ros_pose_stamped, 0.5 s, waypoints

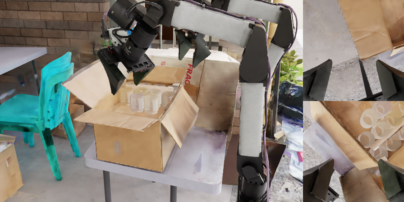R 263 -202 350, 51 45 -73, 71 -70 7, 86. L 376 183 378, 57 -27 -78, -42 -91 1, 86. Camera 72 996 693, 25 -89 -39, -96 -27 -1
right_pose: {position: {x: 0.2631, y: -0.2023, z: 0.3502}, orientation: {x: -0.853, y: -0.371, z: -0.349, w: 0.113}}
right_gripper: {position: 0.0858}
left_pose: {position: {x: 0.3765, y: 0.1831, z: 0.3775}, orientation: {x: 0.921, y: -0.201, z: 0.324, w: 0.074}}
left_gripper: {position: 0.0855}

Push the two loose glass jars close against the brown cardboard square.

right_pose: {position: {x: 0.2550, y: -0.1978, z: 0.3510}, orientation: {x: -0.856, y: -0.359, z: -0.345, w: 0.142}}
right_gripper: {position: 0.0868}
left_pose: {position: {x: 0.3769, y: 0.1834, z: 0.3775}, orientation: {x: 0.922, y: -0.200, z: 0.324, w: 0.073}}
left_gripper: {position: 0.0865}
